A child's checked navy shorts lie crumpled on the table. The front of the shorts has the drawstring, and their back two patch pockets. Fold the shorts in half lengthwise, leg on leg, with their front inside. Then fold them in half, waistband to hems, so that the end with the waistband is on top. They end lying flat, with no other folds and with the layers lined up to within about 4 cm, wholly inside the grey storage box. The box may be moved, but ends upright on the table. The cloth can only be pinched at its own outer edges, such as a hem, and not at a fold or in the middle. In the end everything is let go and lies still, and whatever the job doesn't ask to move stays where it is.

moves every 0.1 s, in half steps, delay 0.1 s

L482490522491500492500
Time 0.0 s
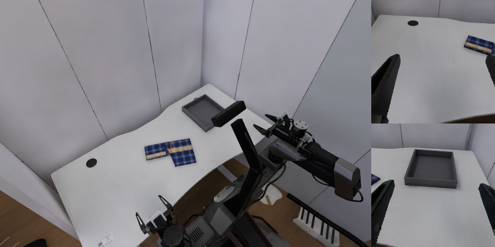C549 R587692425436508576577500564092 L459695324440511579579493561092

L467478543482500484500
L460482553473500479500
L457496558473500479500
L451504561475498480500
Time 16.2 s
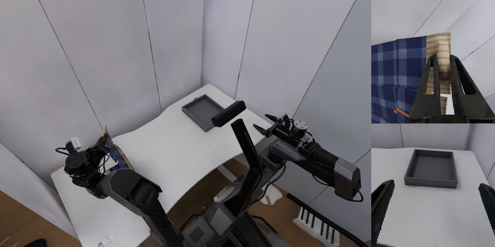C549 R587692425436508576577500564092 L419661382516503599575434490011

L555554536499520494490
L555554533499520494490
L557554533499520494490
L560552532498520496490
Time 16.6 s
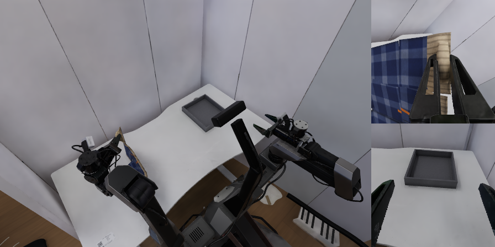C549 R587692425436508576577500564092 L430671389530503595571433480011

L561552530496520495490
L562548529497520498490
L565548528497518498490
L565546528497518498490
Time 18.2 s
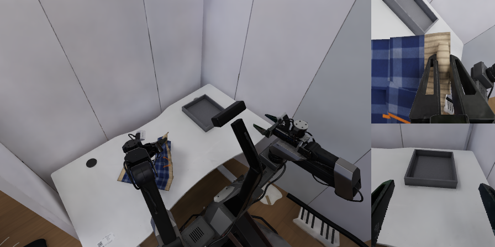C549 R587692425436508576577500564092 L473703407561518577565433464011

L561550519490512508490
L561554519491510511490
L560552518491510511490
L560556518488510512490
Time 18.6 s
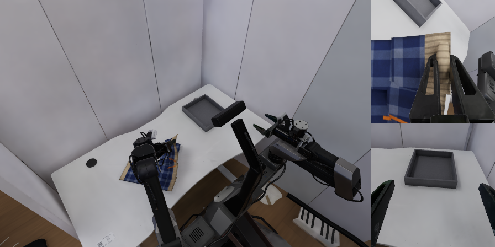C549 R587692425436508576577500564092 L485713411564528572568436464011

L560556518489510514490
L558554517490510513490
L558554517489510514490
L558558517487508518490
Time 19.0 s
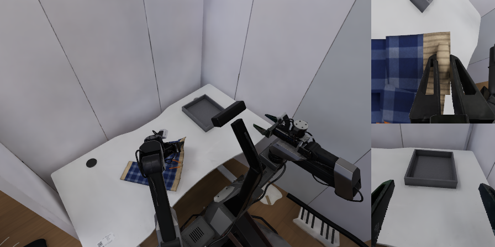C549 R587692425436508576577500564092 L493722414564537567572441464011

L561556516488508516490
L561558516488510519490
L561560516487510520490
L556554516487508518490
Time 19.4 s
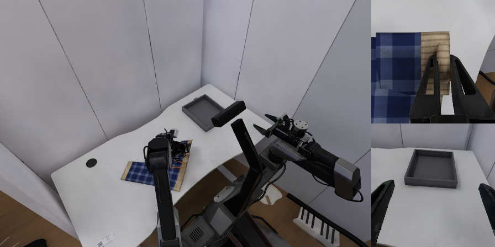C549 R587692425436508576577500564092 L503733418560553560579449466011

L541536509493506512490
L534530507495504509490
L527530505494504510490
L529528506494504510490
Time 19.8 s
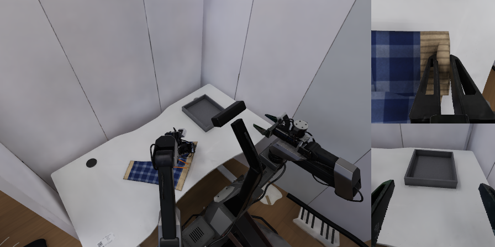C549 R587692425436508576577500564092 L509739420558559556582453466011

L525524506495504509490
L521520504496504507490
L517516503496502507490
L515514502497502505490
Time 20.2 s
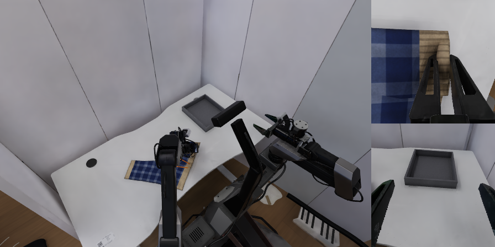C549 R587692425436508576577500564092 L512742421556563554583455467011

L515514502499502506490
L513516501499502506490
L513514501497504505490
L509508501
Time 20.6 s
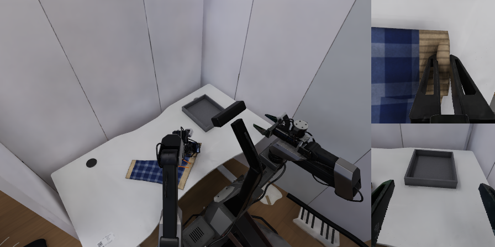C549 R587692425436508576577500564092 L514744422554566553584458466011

L504504500
L504502498
L504502498
L504502498
L503502499
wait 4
